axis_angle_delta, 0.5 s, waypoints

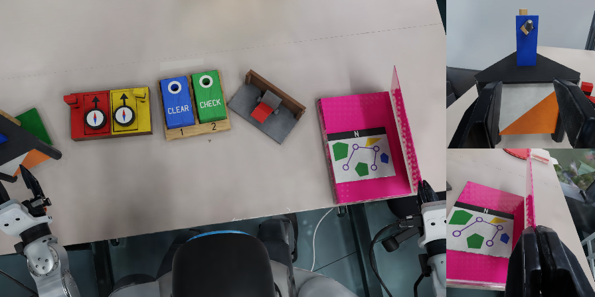R 150 -368 165, 94 -8 -32, 3 -95 32, 2. L 243 371 167, 92 38 3, 38 -93 1, 43. Camera 81 0 921, 22 -2 -97, -10 -100 0

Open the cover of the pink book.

right position: -0.1 -3.8 1.0; rotation: 1.00 0.01 -0.02 13.8; gripper: 0.0
left position: 0.0 0.0 0.0; gripper: 4.3
